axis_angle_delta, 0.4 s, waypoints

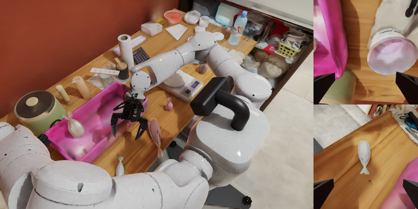R 318 128 128, -23 65 -73, 70 63 34, 89. L 480 427 206, 42 4 -91, -9 100 0, 89. Camera -28 321 868, 39 -45 -81, -76 -65 0

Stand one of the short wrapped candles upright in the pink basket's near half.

right position: -0.9 1.1 -0.4; rotation: -0.01 -0.05 1.00 2.1; gripper: 8.8
left position: 0.0 0.0 0.0; rotation: 0.79 0.39 -0.47 0.1; gripper: 8.9
